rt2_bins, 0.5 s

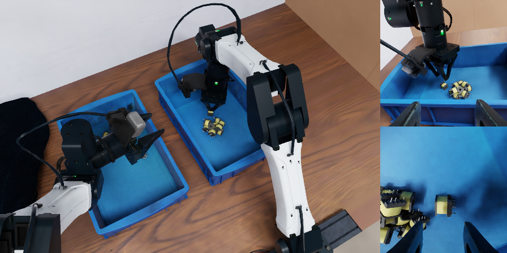R 456 -302 65, 3 5 -100, 83 -56 0, 30. L 388 -97 191, 18 -97 -13, -97 -16 -16, 46. Camera -16 12 834, 47 -24 -85, -46 -89 0

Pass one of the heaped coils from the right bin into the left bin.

0 128 128 128 128 128 128 171 128 128 128 128 128 128 128
